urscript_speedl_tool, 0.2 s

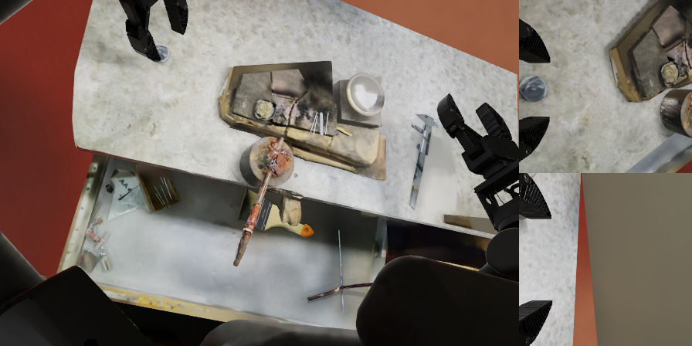R 646 542 278, 2 40 91, 100 2 -3, 91. L 90 661 353, 39 88 -26, -56 0 -83, 64. Camera 722, 37 91 18, 93 -37 0

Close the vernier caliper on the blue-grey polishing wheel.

speedl(in_tool([-0.152, 0.097, 0.050, -0.32, -0.31, 0.14]), a=5) # right
rq_move(101) # right
speedl(in_tool([0.000, 0.000, 0.000, 0.00, 0.00, 0.00]), a=5) # left
rq_move(101) # left
